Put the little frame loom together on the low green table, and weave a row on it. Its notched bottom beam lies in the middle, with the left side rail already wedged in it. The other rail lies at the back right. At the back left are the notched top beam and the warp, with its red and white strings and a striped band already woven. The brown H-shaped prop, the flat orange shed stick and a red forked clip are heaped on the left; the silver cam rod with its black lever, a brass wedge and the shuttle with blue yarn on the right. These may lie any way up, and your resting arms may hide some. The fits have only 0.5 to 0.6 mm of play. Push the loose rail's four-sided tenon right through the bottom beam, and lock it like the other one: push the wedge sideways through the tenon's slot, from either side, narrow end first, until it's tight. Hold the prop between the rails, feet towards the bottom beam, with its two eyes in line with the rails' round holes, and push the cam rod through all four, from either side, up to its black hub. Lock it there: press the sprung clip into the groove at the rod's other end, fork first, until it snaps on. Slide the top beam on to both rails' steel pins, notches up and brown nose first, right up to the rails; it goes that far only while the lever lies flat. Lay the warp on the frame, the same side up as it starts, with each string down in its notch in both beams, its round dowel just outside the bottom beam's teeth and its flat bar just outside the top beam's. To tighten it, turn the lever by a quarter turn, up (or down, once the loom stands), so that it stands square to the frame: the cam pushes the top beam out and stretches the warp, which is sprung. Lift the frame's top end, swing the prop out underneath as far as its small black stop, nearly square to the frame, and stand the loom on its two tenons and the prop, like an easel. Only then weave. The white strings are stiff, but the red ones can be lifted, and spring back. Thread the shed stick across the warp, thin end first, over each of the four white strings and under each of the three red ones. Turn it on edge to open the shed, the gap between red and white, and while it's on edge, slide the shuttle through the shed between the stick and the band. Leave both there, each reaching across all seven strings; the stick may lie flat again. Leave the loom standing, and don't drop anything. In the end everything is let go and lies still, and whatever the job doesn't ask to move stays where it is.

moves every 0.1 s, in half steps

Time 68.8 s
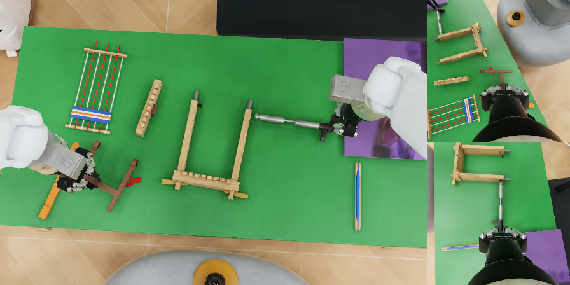C575 R567802338482598503516500599016e593659277 L441795305525596491457503410011e401641280

L592440537496492502490
L613454545496490502490e540492520
L622468548496488502490e543510528
L624476549496488500490
L624482547496488500490
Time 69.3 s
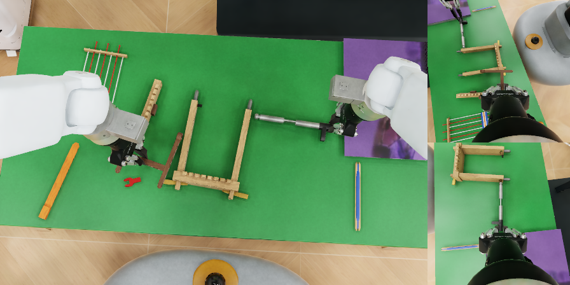C575 R567802338482598503516500599016e593659277 L468786316524597489467498406011e413640286

L620486550494488501490
L620492550494488501490
L620496554496488502490e562550532
L605514545496490502490e551566529
L597530540496490498490
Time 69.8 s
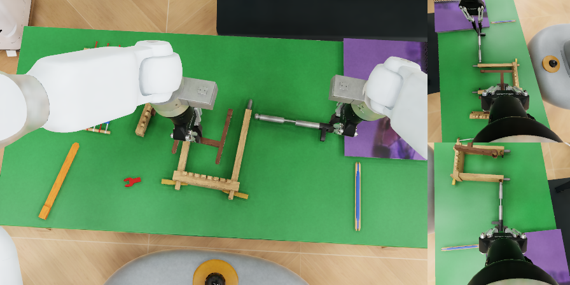C575 R567802338482598503516500599016e593659277 L494785327523597487476493403011e429648294

L557540524496492498490
L526538513
L505522506e494532505
L502508502e490518501
hold
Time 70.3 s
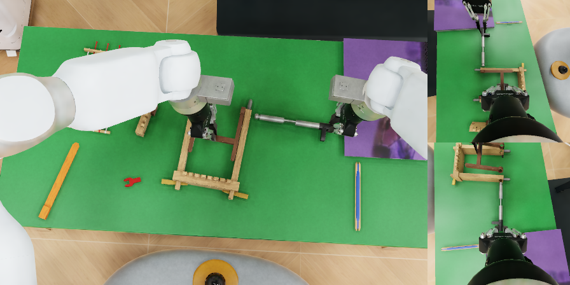C575 R567802338482598503516500599016e593659277 L502792330524596487480491402011e434658296

hold
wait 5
L500502500502498502490
L500504500
L500508496
L500514500e488522501
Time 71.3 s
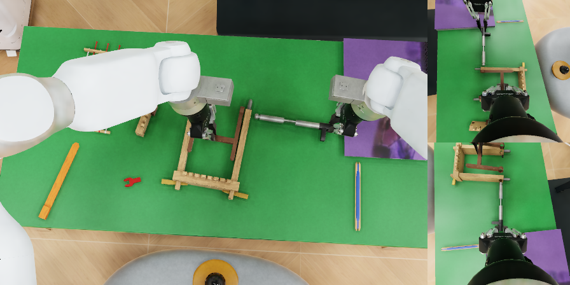C575 R567802338482598503516500599016e593659277 L502793330523596487480492402011e433659296

L500520500e486530501
L502520500
L502518500
L500518502
L500512502
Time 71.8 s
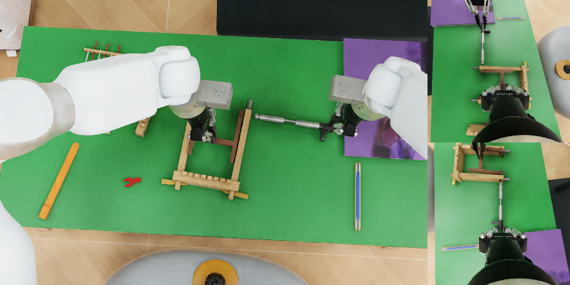C575 R567802338482598503516500599016e593659277 L502797329523596487481492402011e432664296

L500512500e486520497
L500514500504498500490e482522498
L502514498508496497490
L502512496510498499490
L501510494508498499490
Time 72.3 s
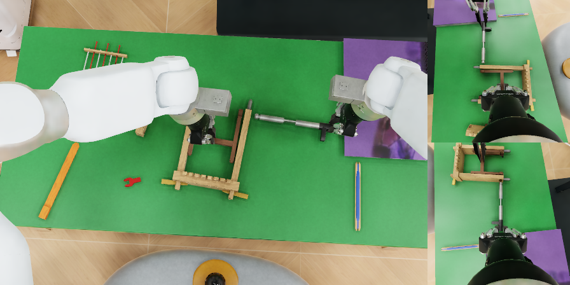C575 R567802338482598503516500599016e593659277 L502800330524597493482498402011e429667296

L502510498508498499490
L498506498
L500502496e490508497
Le492508499
hold
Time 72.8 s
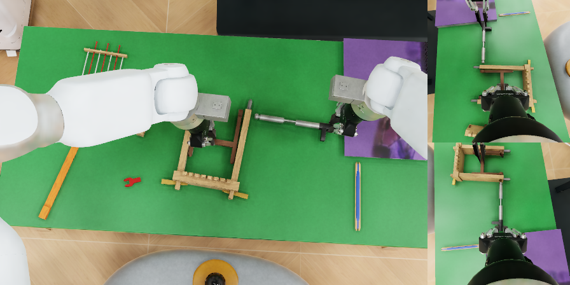C575 R567802338482598503516500599016e593659277 L502801330525597496483500401011e427668295

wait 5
R498500500
R496500500498500502490
R492500501
R490500501
R486502499
